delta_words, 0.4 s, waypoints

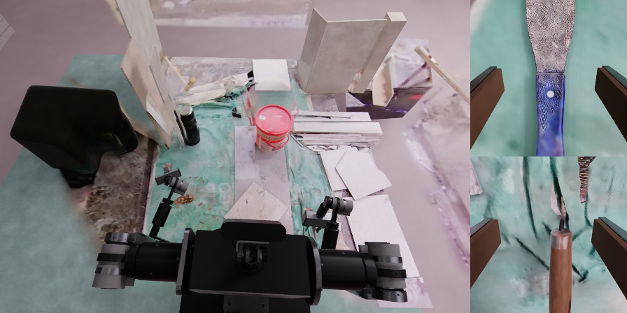R 407 1385 346, -2 98 -18, 99 0 -10, 55. L -430 1412 702, -24 81 53, 91 0 42, 55. Camera 1496, -1 86 51, 100 1 0

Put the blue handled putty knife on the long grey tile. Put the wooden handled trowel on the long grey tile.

R right 6 down 19 near 36 tipnear 2 close 1 L right 1 down 10 close 2
